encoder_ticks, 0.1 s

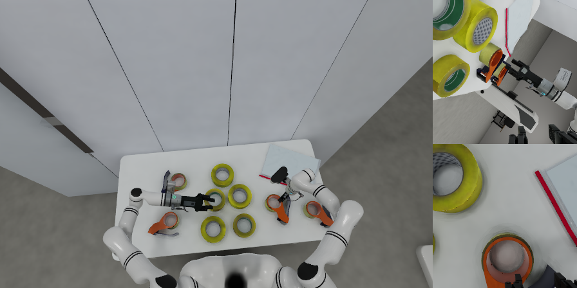R joints 48 68 -138 -70 -94 -70 168, 359 -312 110, 2 2 -100, 61 -80 0, 41. L joints -40 -77 132 49 -157 -84 -12, 315 70 280, -11 -96 -26, 57 -28 78, 30. Camera 59 47 1397, 45 -2 -90, -8 -100 -2
2597,2817,481,1248,982,1250,3958,41,1596,1169,3556,2610,260,1096,1912,30

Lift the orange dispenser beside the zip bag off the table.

2597,2844,476,1281,972,1264,3947,40,1595,1168,3555,2610,258,1096,1911,30
